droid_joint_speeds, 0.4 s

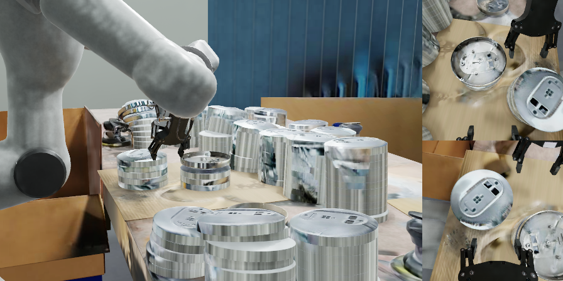R joints 47 33 -72 -103 14 46 49, 308 50 105, -7 53 -85, 99 12 0, 69. L joints -55 65 77 -94 -24 19 -56, 374 222 99, 3 -49 -87, -100 -9 2, 69. Camera -79 -1098 385, 40 90 -20, 91 -40 0

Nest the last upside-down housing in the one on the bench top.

[0.14, -0.15, 0.01, 0.45, 0.03, -0.37, 0.18, 0.00, -0.28, -0.53, -0.07, 0.48, 0.10, 0.18, -0.28, 0.00]
